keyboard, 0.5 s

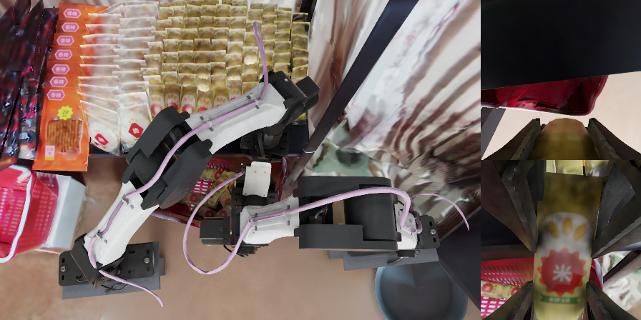R 40 835 204, 11 53 84, 99 -5 -10, 35. L 46 817 241, -10 97 -20, 98 6 -19, 34. Camera 840, 0 96 27, 100 0 0

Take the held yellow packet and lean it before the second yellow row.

R> r5 s3 x3 L> x1
